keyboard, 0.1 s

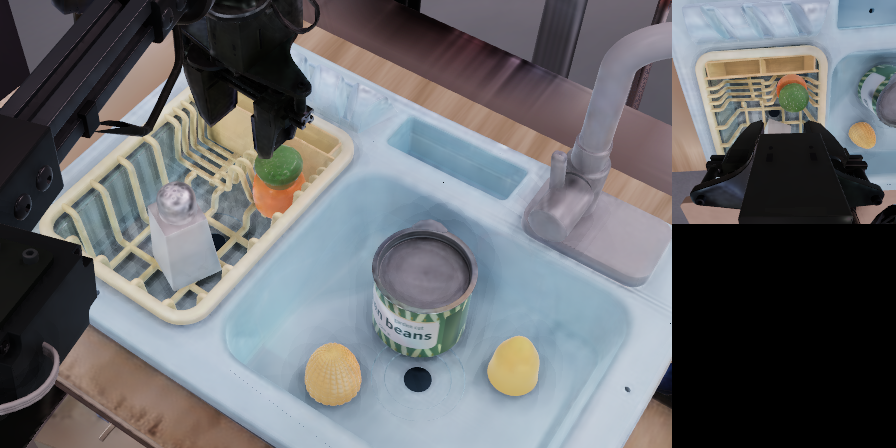R -56 430 410, -1 100 0, 78 0 -63, 33. Camera 571, 0 79 61, 100 0 0

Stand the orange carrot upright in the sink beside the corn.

> d1 f4 q1 x1
